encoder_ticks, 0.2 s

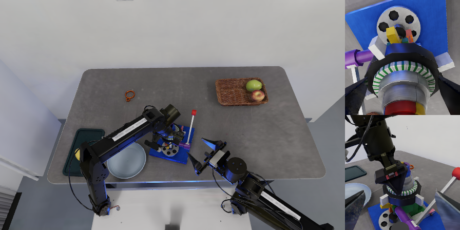R joints 48 23 20 -2 4 -1, 193 -115 240, 71 70 -12, 70 -71 -1, 83. L joints -49 106 99 -66 -7 162, 291 3 173, 26 -15 -96, 50 86 0, 84. Camera -121 -34 986, 53 2 -85, -1 -100 -3
2594,2308,2276,2024,2095,2033,83,1494,3251,3180,1299,1963,3893,84

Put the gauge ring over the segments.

2594,2308,2276,2024,2095,2033,84,1488,3239,3225,1236,1959,3887,79
